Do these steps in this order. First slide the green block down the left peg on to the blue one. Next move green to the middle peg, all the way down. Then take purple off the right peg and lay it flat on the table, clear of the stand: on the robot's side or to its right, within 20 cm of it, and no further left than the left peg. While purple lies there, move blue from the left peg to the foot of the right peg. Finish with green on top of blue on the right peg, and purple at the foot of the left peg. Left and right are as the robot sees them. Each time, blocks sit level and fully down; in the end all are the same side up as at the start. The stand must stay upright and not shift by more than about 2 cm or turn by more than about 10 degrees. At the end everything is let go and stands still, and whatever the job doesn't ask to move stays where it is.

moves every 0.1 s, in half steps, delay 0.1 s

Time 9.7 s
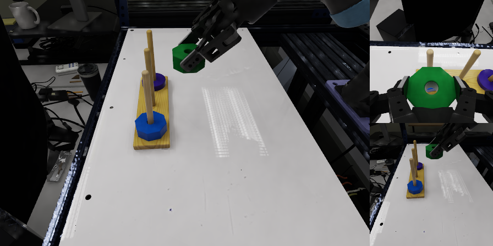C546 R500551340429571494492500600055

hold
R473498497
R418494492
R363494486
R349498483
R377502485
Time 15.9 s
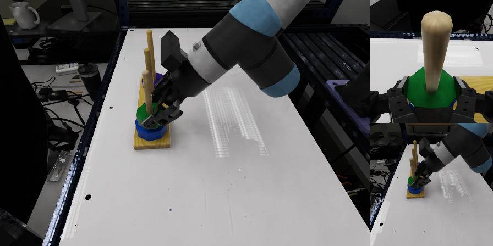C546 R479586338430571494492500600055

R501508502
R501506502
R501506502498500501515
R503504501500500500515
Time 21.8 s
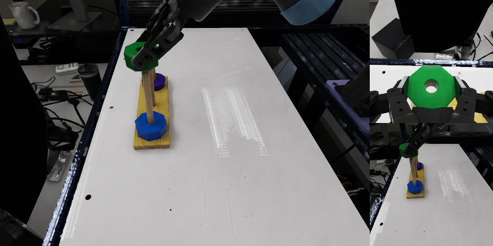C546 R479550342429570494492500600055

R494502634
R499504590
R503504548
R504504522
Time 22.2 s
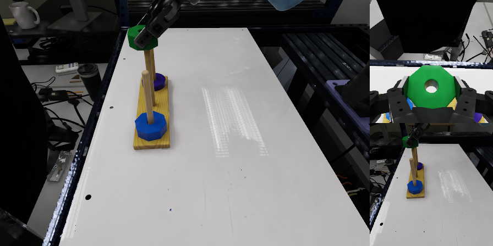C546 R478549359429570494492500600055

R503506509
R503506503
R503506501
R502504499
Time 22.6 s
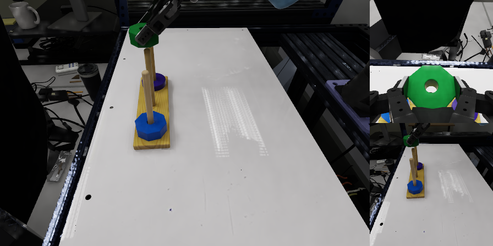C546 R478549361429570494492500600055

hold
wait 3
R499508498
R499518498
R499526498
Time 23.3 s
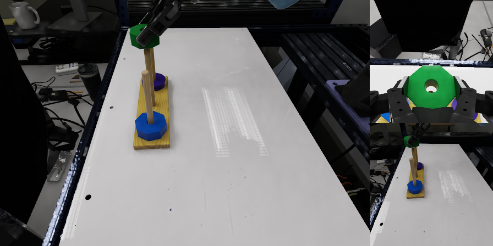C546 R478550361429571494492500600055

R499532498
R499538498
R499542498
R499546498
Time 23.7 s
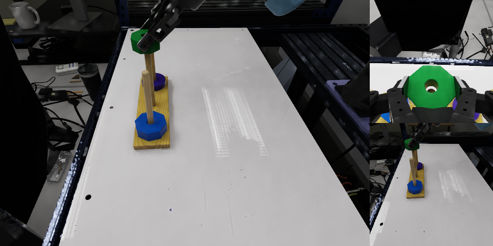C546 R478553361429571494492500600055

R497550499
R498550501
R498552501
R498552501
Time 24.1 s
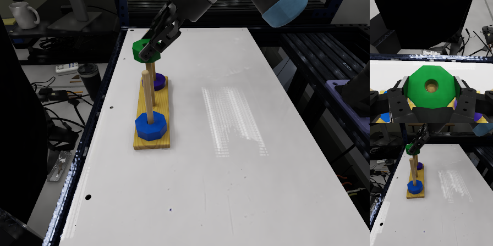C546 R478559361429571494492500600055

R498552501
R500544500
R500544500
R500544500
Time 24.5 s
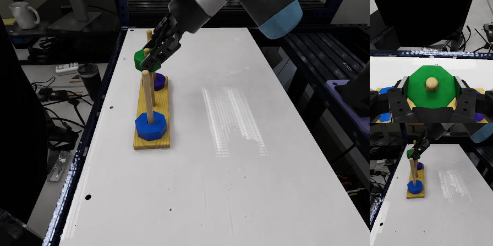C546 R478565361429571494492500600055

R497548499
R497550499
R497552499
R497552499
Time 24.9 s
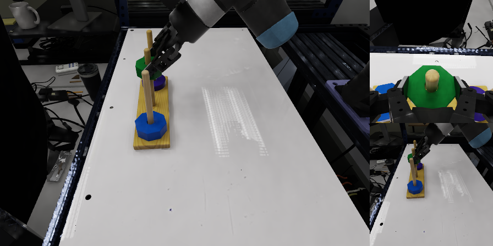C546 R478570361429571494492500600055

R498552501
R498552501
R500544500
R500544500
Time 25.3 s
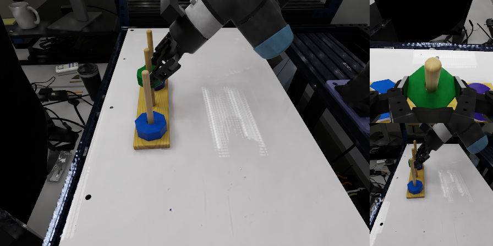C546 R478576361429571494492500600055

R500544500
R498548501
R498550501
R498552501
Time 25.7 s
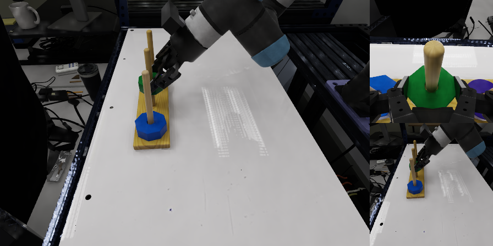C546 R478581361429571494492500600055

R498552501
R498552501
R497552499
R499544498
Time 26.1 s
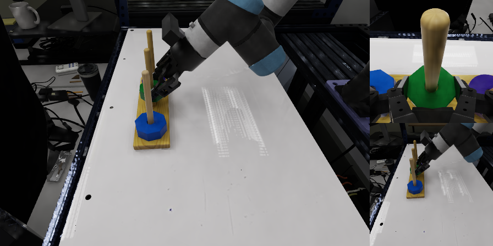C546 R477587361429571494492500600055

R500538500
R500530500
R500526500
R500522500
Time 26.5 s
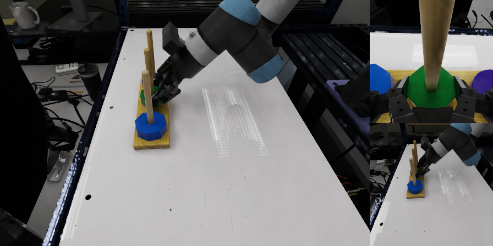C546 R477591361429571494492500600055

R500520500
R500516500
R500512500500500500515
R500508500500500500515
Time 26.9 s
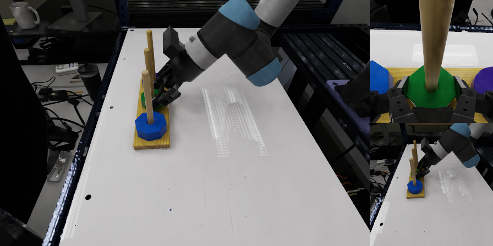C546 R477593361429571494492500600055

R500506500500500500515
R500504500500500500515
R500504500500500500515
hold
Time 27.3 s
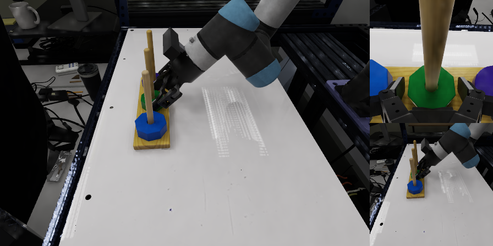C546 R477594361429571494492500600070

hold
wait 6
R522482503
R546466504
R568450505
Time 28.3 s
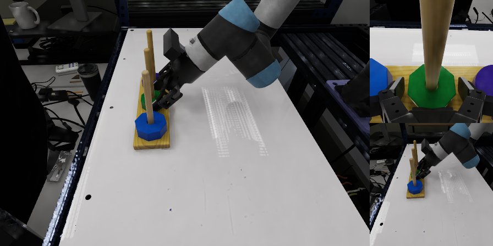C546 R478594361429571494492500600070

R581440507
R569448507
R553460504
R533474503501500502512
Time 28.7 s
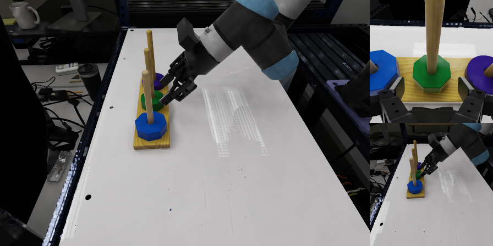C546 R486588361430571494492500600070

R520484503501500502512
R510490503501500502512
R505494502500500500512
R501494502500500500505
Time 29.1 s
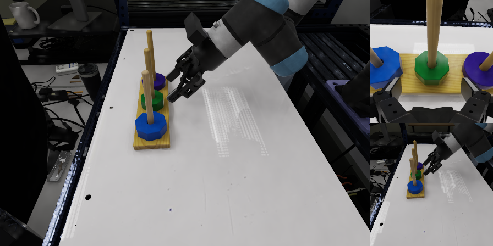C546 R490586361429571494492500600078

R501496502
R501496502
hold
hold
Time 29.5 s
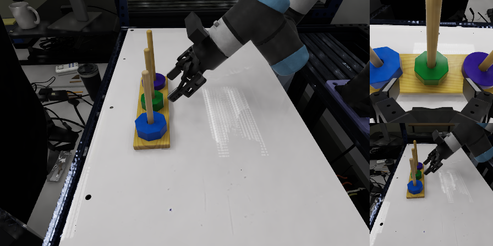C546 R490586361429571494492500600083

hold
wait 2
R482504545
R458510635
R447510681
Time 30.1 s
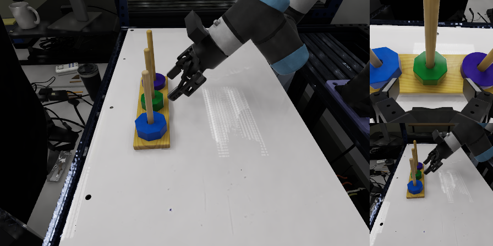C546 R490585362429571494492500600083

R455510661
R469506618
R482504568
R490504536
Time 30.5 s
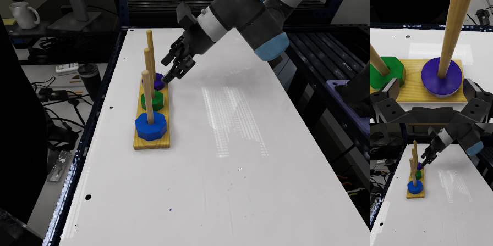C546 R484586381429571494492500600083

R494502517
R495502508
R497502503
hold
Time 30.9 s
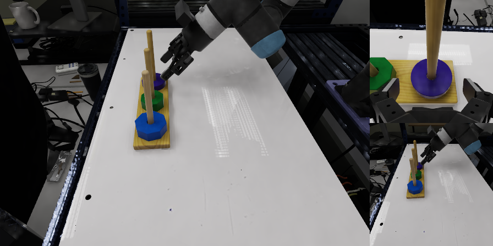C546 R483587384429571494492500600083

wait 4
R492508496
R484516497
R475524496
R469528496
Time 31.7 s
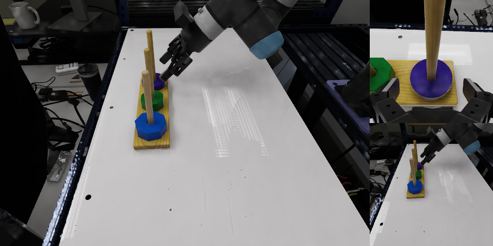C546 R482588385429571494492500600083

R467532497
R464534496
R464534496
R471528496
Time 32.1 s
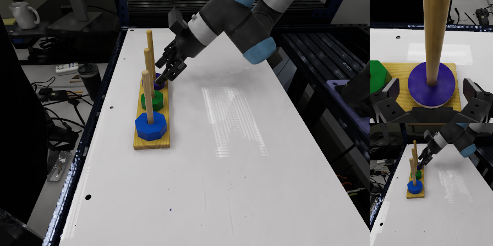C546 R479591384429571494492500600083

R476524498
R480518499
R485514499
R489510500
